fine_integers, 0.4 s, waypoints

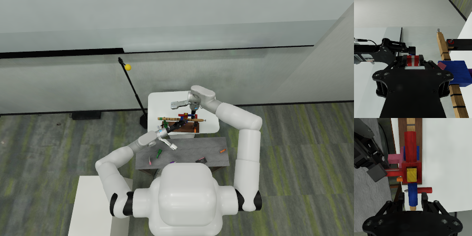R 506 -88 264, 3 1 -100, 99 -10 3, 27. L 463 -31 254, 45 -89 0, 0 1 -100, 22. Camera 37 14 1368, 38 0 -93, -4 -100 -2
50639,-8766,26391,23276,20964,458,2686,46285,-3075,25422,-4572,19675,-19544,2152

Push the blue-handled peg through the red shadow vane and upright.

50652,-8758,26397,23279,20957,431,2796,46388,-2896,25378,-4589,19643,-19542,3572
